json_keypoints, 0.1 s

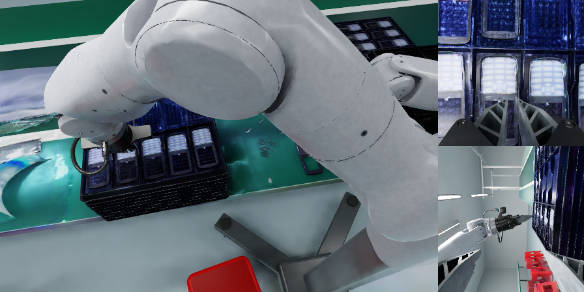R 320 194 274, -2 100 0, 0 0 -100, 65. L 271 591 191, 26 1 -97, 5 -100 1, 8. Camera -125 440 762, 55 -9 -83, -17 -99 -1
{"right": {"points": [322.6, 73.9, 274.2, 320.4, 194.0, 316.4, 320.4, 193.8, 231.5]}, "left": {"points": [240.1, 590.4, 306.8, 271.9, 577.1, 191.0, 270.7, 605.0, 190.8]}}

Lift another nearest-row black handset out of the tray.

{"right": {"points": [322.6, 73.9, 274.2, 320.5, 194.0, 317.2, 320.3, 193.9, 230.8]}, "left": {"points": [240.6, 601.2, 305.9, 272.1, 588.6, 190.0, 270.8, 615.9, 189.9]}}
